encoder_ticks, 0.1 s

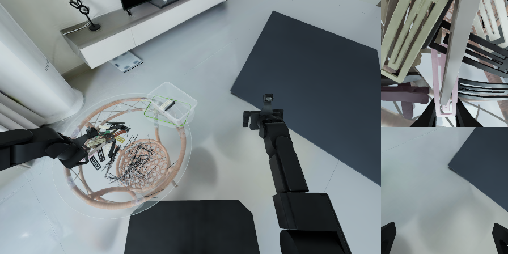R joints -5 8 -1 -84 1 0 33, 605 -275 56, 83 -10 -54, -3 -99 14, 99. L joints 39 -66 -85 86 61 -8 -47, 416 412 12, 1 -1 -100, -62 -78 0, 18. Torso joints 149. Base. Camera 224 25 582, 51 -2 -86, -1 -100 2
1986,2135,2034,1089,2054,2052,2425,99,2497,1301,1087,3027,2745,1955,1510,18,149,0,0,2048

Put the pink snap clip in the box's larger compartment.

1986,2135,2034,1089,2054,2052,2425,99,2490,1291,1083,3034,2742,1957,1517,0,149,0,0,2048
